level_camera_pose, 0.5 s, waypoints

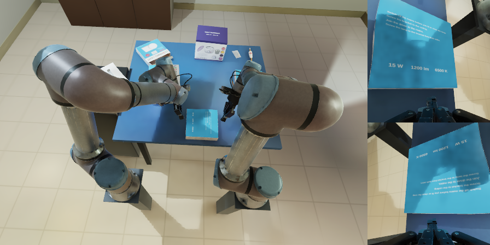R 235 909 537, -33 82 -46, 4 50 86, 0. L 5 911 548, 28 83 -49, -4 -50 -86, 0. Camera 986, 2 87 49, 100 -2 0
R559727384467582454504550586000 L501728387528583451496450414000

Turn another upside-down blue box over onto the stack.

R559729384467582454504550587000 L501729387528583451496450414000
